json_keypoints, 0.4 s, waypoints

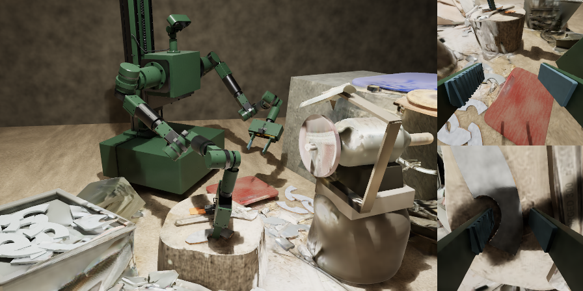R 629 -625 194, -24 4 -97, -41 90 14, 49. L 569 -71 288, -11 -78 -61, -99 10 5, 78. Base. Camera 1066 -1508 857, -41 85 -34, 90 44 0
{"right": {"points": [657.7, -629.6, 310.2, 642.9, -656.0, 189.2, 615.0, -594.1, 198.5]}, "left": {"points": [582.3, 23.0, 362.2, 520.9, -66.0, 290.9, 617.8, -75.6, 286.1]}, "base": [0.0, 0.0, 0.000]}

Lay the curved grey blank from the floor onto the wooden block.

{"right": {"points": [656.5, -631.6, 310.9, 642.3, -658.1, 189.8, 615.0, -596.2, 198.7]}, "left": {"points": [581.6, 21.9, 363.0, 520.6, -67.1, 291.3, 617.6, -76.1, 286.4]}}
